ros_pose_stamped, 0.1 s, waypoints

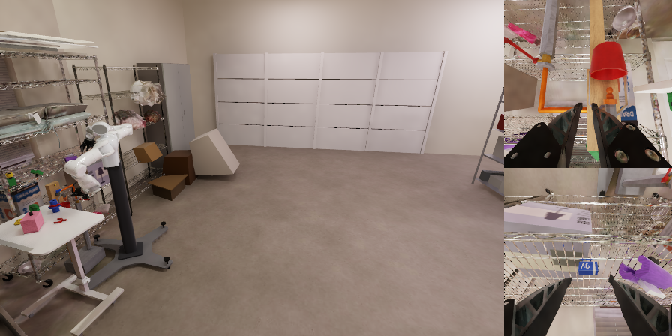R 304 -471 240, 47 -23 -85, 48 88 3, 65. L 338 91 12, 79 -48 -38, 52 85 1, 20. Camera -412 2536 1026, -32 -88 -35, -94 35 0
right_pose: {position: {x: 0.3041, y: -0.4706, z: 0.2397}, orientation: {x: 0.243, y: 0.931, z: -0.055, w: 0.267}}
right_gripper: {position: 0.0648}
left_pose: {position: {x: 0.3377, y: 0.0906, z: 0.0118}, orientation: {x: 0.227, y: 0.799, z: -0.148, w: 0.536}}
left_gripper: {position: 0.0200}

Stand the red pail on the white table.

right_pose: {position: {x: 0.3038, y: -0.4709, z: 0.2389}, orientation: {x: 0.243, y: 0.931, z: -0.054, w: 0.266}}
right_gripper: {position: 0.0657}
left_pose: {position: {x: 0.3724, y: 0.0723, z: -0.0032}, orientation: {x: 0.226, y: 0.800, z: -0.148, w: 0.536}}
left_gripper: {position: 0.0193}
